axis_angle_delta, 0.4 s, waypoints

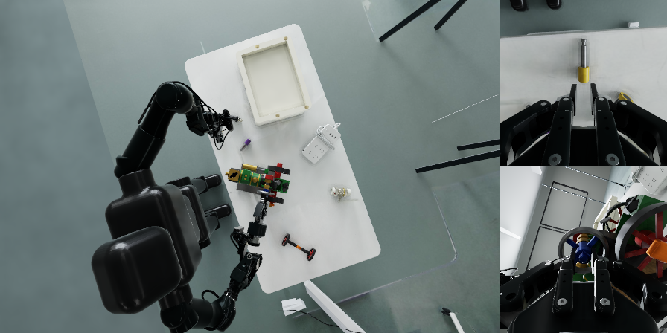R 367 -5 197, 52 86 1, 23 -13 -96, 24. L 270 338 62, 10 -2 -99, 5 100 -1, 20. Camera 334 84 1414, 1 4 -100, 95 -32 0

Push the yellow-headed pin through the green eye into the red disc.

right position: 0.0 0.0 0.0; rotation: 0.74 0.54 0.40 0.1; gripper: 2.0
left position: 0.0 -0.1 -1.3; rotation: 0.77 0.00 -0.64 0.2; gripper: 3.1
